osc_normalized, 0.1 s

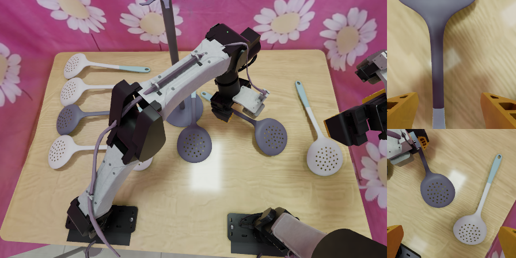R 244 -336 257, 39 25 -89, 51 -86 -2, 94. L 332 -141 67, -20 -29 -94, -83 56 1, 61. Camera 64 -47 614, 34 5 -94, 6 -100 -3

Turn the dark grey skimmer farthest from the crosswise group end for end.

[-0.001, -0.002, 0.000, 0.000, 0.000, 0.000, -1.00, 0.000, 0.000, 0.000, 0.003, 0.003, 0.004, -0.27]
